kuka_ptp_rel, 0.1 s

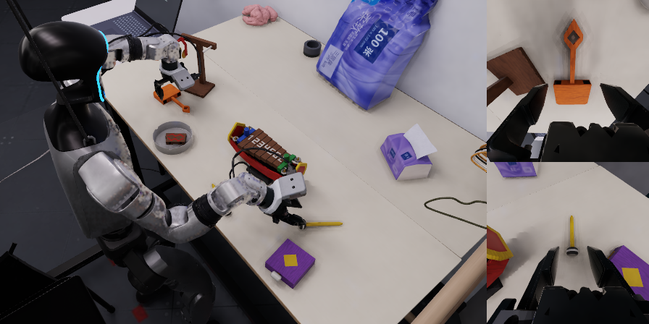R joints -31 -10 -22 -13 34 78 -40, 371 -248 57, 69 -32 -65, -41 -91 1, 44. L joints -63 73 -71 30 -3 13 -77, 287 343 45, -4 8 -100, -97 -24 2, 82. Camera -8 -657 851, 32 58 -75, 88 -48 0

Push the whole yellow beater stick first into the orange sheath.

R: PTP_REL {A1 1.43, A2 -0.52, A3 1.69, A4 2.15, A5 -0.84, A6 -3.78, A7 1.62}
R: GRIP(44.4)
L: PTP_REL {A1 0.21, A2 -0.20, A3 -0.03, A4 1.35, A5 -0.01, A6 -1.25, A7 0.16}
L: GRIP(82.8)
